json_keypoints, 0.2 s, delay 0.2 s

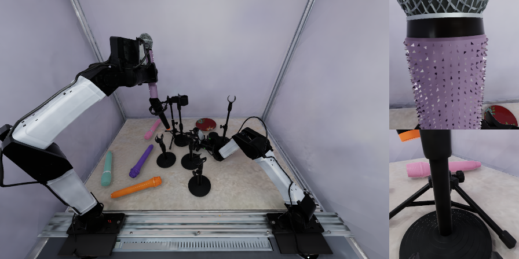R 467 35 36, 51 85 -9, 86 -52 -1, 57. L 419 186 485, 98 -8 -21, -7 -100 6, 38. Camera -167 3 662, 76 0 -65, 0 -100 0
{"right": {"points": [405.8, -67.0, 46.1, 434.3, 55.4, 35.9, 500.6, 15.5, 35.1]}, "left": {"points": [301.6, 195.6, 509.5, 416.7, 157.2, 486.4, 420.6, 215.2, 482.9]}}

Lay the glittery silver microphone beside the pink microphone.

{"right": {"points": [388.7, -91.1, 93.7, 412.6, 32.6, 87.5, 480.9, -5.1, 87.9]}, "left": {"points": [297.1, 239.0, 482.1, 405.7, 222.2, 432.8, 406.3, 242.2, 431.5]}}
